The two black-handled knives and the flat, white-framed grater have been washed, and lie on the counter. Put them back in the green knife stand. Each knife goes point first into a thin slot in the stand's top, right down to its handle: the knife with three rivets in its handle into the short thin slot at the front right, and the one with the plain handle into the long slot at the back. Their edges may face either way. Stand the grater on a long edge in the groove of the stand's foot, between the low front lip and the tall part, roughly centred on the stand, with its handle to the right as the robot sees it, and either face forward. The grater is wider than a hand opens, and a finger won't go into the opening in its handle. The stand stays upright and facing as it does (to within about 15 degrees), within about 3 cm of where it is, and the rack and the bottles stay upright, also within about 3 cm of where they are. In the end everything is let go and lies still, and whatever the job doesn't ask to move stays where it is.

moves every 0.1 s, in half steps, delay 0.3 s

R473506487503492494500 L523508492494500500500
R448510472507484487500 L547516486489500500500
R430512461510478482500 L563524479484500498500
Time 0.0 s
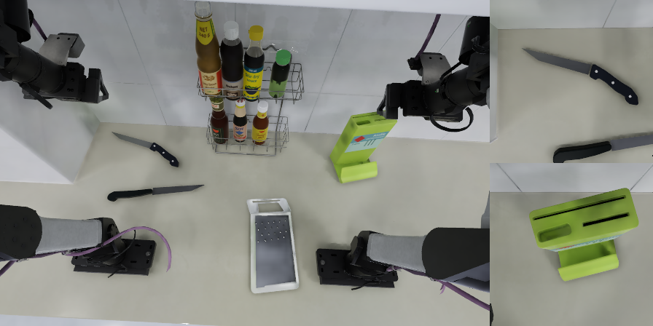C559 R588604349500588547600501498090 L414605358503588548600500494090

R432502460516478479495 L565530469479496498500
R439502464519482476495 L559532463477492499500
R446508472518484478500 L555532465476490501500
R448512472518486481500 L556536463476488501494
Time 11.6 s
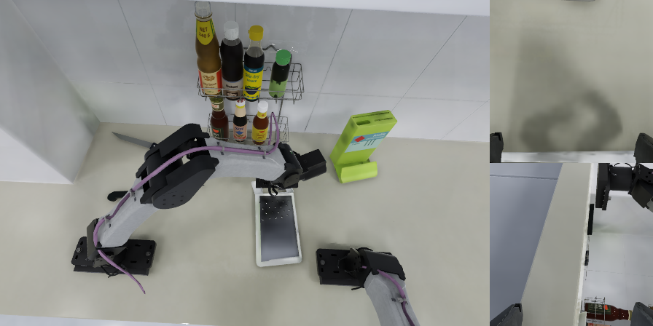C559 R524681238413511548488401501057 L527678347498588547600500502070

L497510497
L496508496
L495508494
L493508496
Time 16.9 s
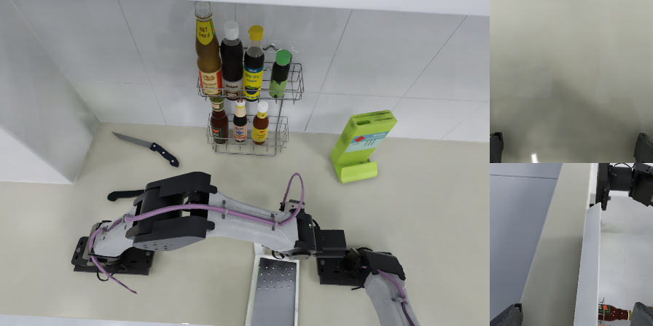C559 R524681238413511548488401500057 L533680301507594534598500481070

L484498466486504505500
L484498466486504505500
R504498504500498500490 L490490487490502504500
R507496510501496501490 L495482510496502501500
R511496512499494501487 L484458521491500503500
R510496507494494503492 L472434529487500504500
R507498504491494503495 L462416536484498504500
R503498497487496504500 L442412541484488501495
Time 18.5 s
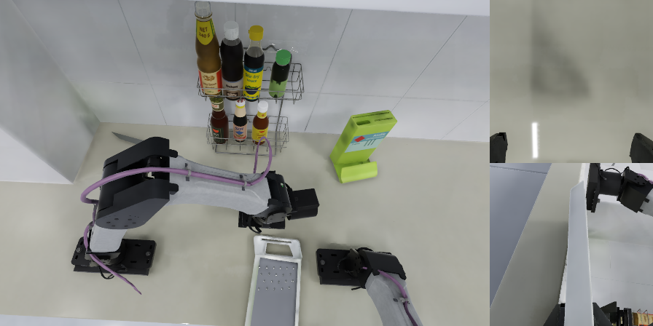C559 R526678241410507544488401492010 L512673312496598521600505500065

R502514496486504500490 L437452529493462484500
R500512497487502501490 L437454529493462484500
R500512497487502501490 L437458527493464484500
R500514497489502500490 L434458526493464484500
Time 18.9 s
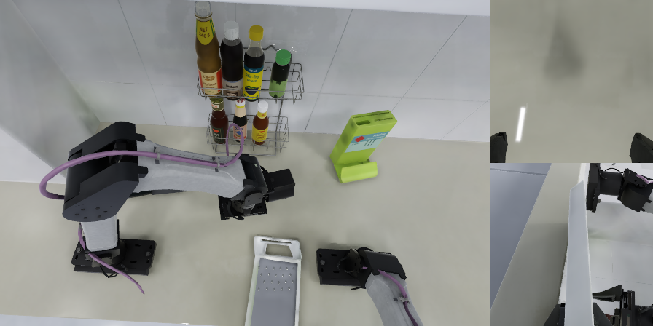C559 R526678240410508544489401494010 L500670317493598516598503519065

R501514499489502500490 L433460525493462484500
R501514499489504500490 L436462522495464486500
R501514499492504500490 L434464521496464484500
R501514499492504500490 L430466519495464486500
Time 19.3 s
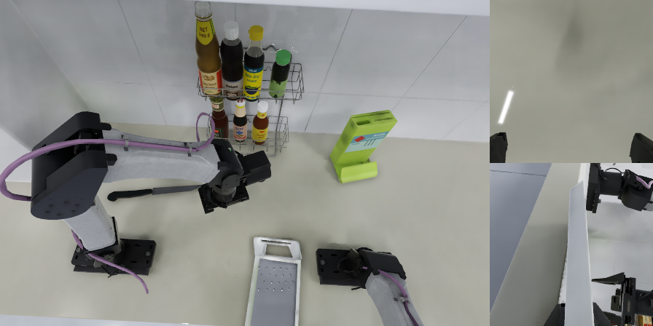C559 R526678240410508544489401495010 L487668321493599511593502538065

R501514499492502500490 L433468519496466487500
R496496501492502500490 L432468518498466486500
R493480504492502500490 L426470515496464487500
R490472504492502500490 L430472511497468489500
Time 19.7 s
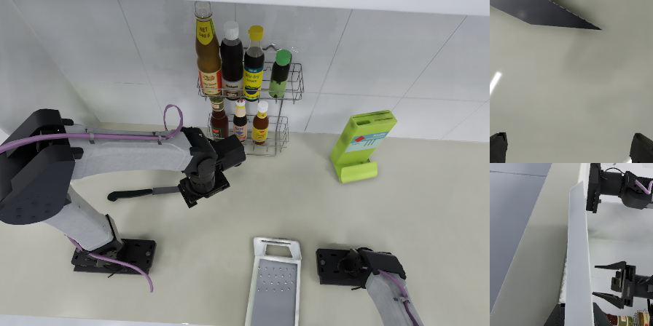C559 R526678240410508544489401496010 L475667325495600506583501555065

R487456507 L429472512497466489495
R486446511506502497490 L425474508496466490495
R486446511511500497490 L431476505496468490500
R484442509513498499490 L428476502496468490500
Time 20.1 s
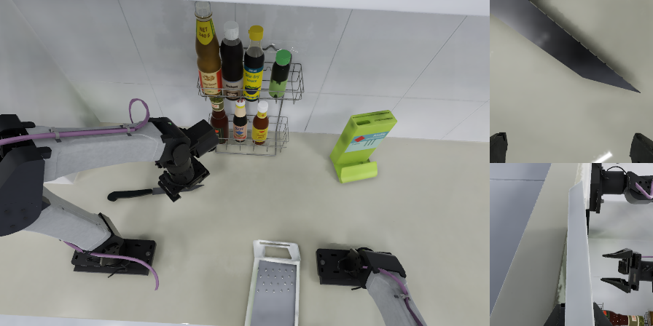C559 R526677240410511543490401503010 L464665329497600503572500569065

R483436511517496498490 L426478501496468490500
R483438511517496498490 L434478500497474491500
R483432508520494498490 L431478497500474492500
R483430508520492498490 L429480495500472492500
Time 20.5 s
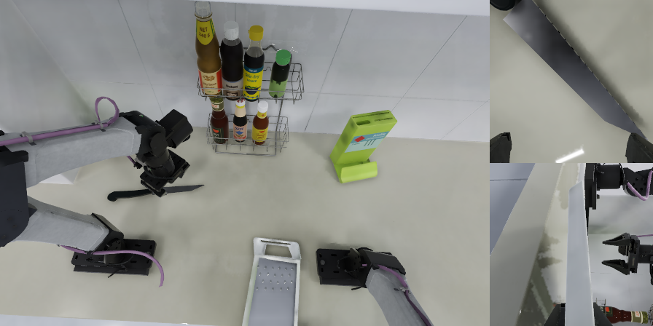C559 R524671241412513545490401508010 L450665331500600500554500584061

R484436509523492498490 L437480494500474492500
R487450507521494499490 L435482493500474492500
R490466504521494499490 L431482491500472492500
R493476504520494498490 L439482491502476493500
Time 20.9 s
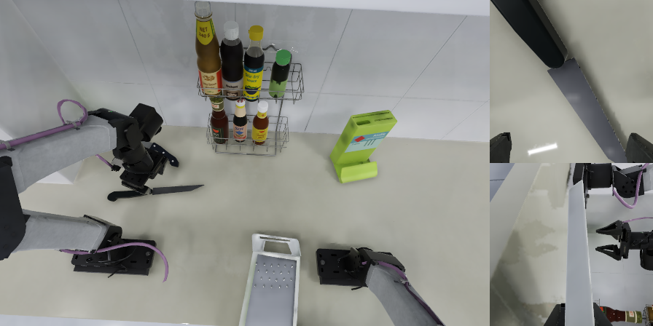C559 R522664242412514546489401510010 L438664332503600499535500594061

R493478501518494499490 L439482491502476493500
R493478501518494499490 L447482490503478492500
R493478501516494499490 L444482490503476492500
R494482503514494500490 L465482489504488496500
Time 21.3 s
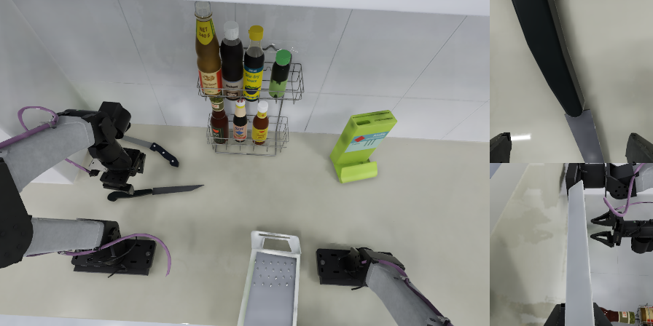C559 R522661242412513546489401508010 L426664332506600498517501599061

R496486501510496499490 L475482491504492496500
R499490501507498499490 L478482494504492496500
R501496501 L473482492504490496500
L476484495506492497500
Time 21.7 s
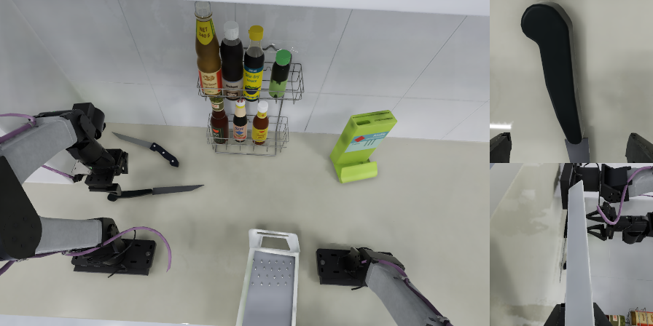C559 R521659242411511545489401502010 L417664331508600498502502600061

L482484495506494497500
L486484497506494497500
L486484497504494499500
L484484498503496497500
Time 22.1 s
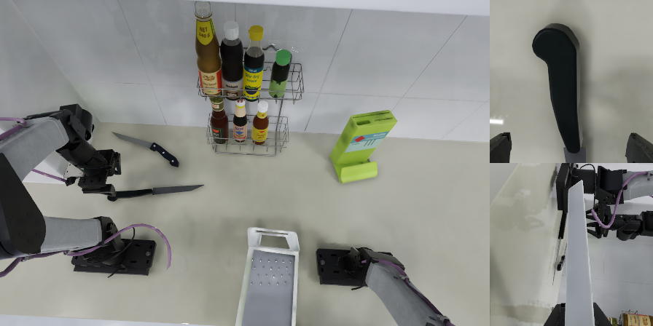C559 R521658242411510544488401499010 L413664331510600499495502600061

L486484500503496497500
L492484500
L497480503507502499500
L500478506507502499500
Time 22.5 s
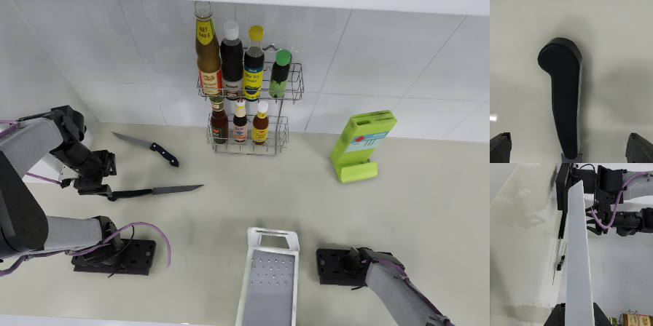C559 R521658242411510544488401499010 L410664330511599499490502600061

L500478506506502500500
L500478506506502500500
L498478504506502500500
L500480506506502500500
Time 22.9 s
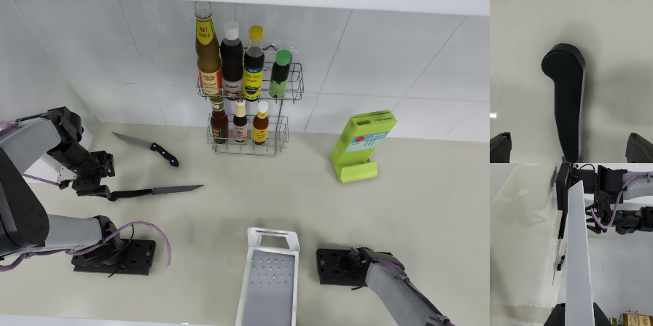C559 R521658242411510544488401499010 L410665330511599498490503599061

L498486504506502500500
L500492503
hold
hold
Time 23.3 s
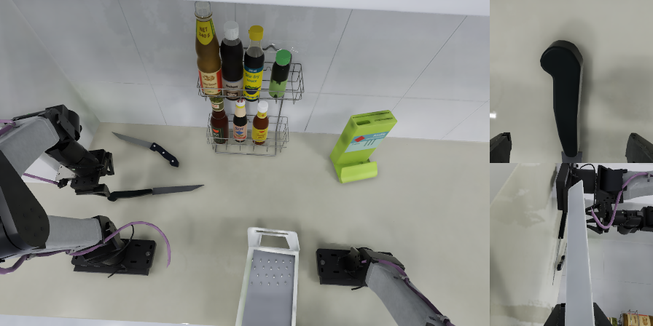C559 R521658242411510544488401499010 L410663330511599500490502600061

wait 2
R502488526492510491490
R503474550486520483490
R505462567479530475490
R505460569478532471490
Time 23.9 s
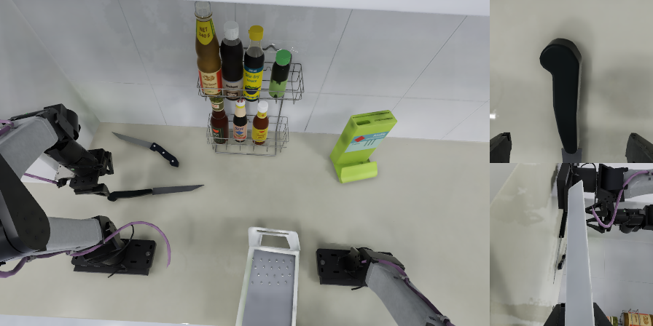C559 R521659243411511545488401500010 L410662330512599500491501600061

R507470571483532467490
R509476574485530464490
R511476572484528466490
R511474570483524464490
